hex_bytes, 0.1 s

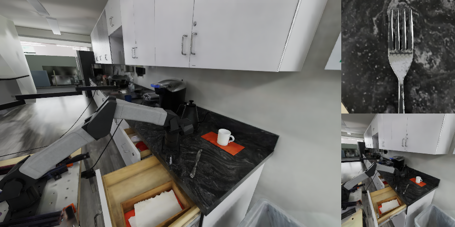R 11 449 516, -1 91 41, 100 3 -4, 39. Camera 664, 1 36 93, 100 -3 0

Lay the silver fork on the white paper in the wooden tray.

80080080080080080079D
